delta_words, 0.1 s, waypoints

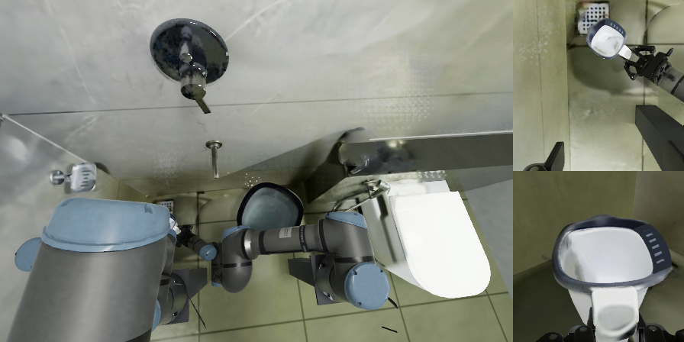R -398 1352 111, -74 53 41, 49 0 87, 33. L -470 858 -7, 0 100 0, 99 0 10, 87. Camera 1457, 6 94 35, 100 -6 0

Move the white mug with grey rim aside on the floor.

R right 9 up 21 near 3 tipaway 0 close 33 L right 0 tipaway 0 open 1
